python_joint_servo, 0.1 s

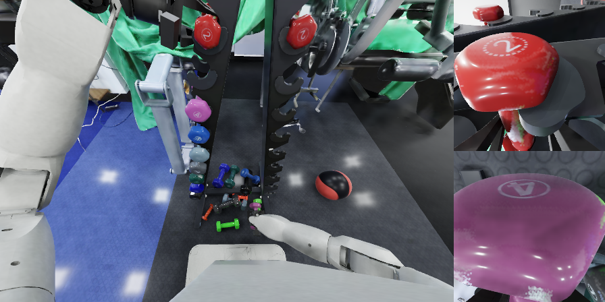R joints -16 -31 76 75 93 14 55, 348 -138 150, 25 -18 -95, 6 98 -18, 32. L joints 58 47 -29 -107 4 -30 61, 576 95 1058, 25 -91 -33, 2 34 -94, 43. Torso joints -611. Base. Camera 159 58 1161, 57 -1 -82, 0 -100 0
right.servo_j([-0.280, -0.535, 1.323, 1.313, 1.620, 0.237, 0.960])
right.gripper.move(0.032)
left.servo_j([1.013, 0.825, -0.499, -1.864, 0.067, -0.519, 1.073])
left.gripper.move(0.043)
torso.move(-0.611)
base.move(0.000, 0.000, 0.000)

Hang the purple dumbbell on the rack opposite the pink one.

right.servo_j([-0.280, -0.603, 1.318, 1.408, 1.608, 0.267, 0.965])
right.gripper.move(0.000)
left.servo_j([0.999, 0.877, -0.460, -1.868, 0.128, -0.550, 1.081])
left.gripper.move(0.044)
